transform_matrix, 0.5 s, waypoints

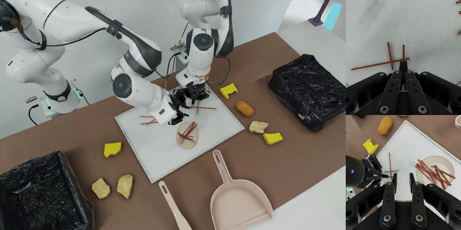R 488 41 169, 4 63 -78, 71 -56 -42, 27. L 395 138 54, 2 -4 -100, -68 -73 1, 2. Camera 906 -237 961, -46 24 -85, 46 89 0
right matrix: 0.699 0.714 0.040 0.488 0.540 -0.563 0.625 0.041 0.469 -0.415 -0.779 0.169; gripper: 0.027
left matrix: 0.731 -0.682 0.019 0.395 -0.681 -0.731 -0.037 0.138 0.039 0.015 -0.999 0.054; gripper: 0.002

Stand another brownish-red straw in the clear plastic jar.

right matrix: 0.944 0.325 0.056 0.464 0.270 -0.859 0.435 0.031 0.189 -0.395 -0.899 0.168
left matrix: 0.638 -0.759 0.130 0.406 -0.718 -0.647 -0.255 0.145 0.278 0.070 -0.958 0.115; gripper: 0.000
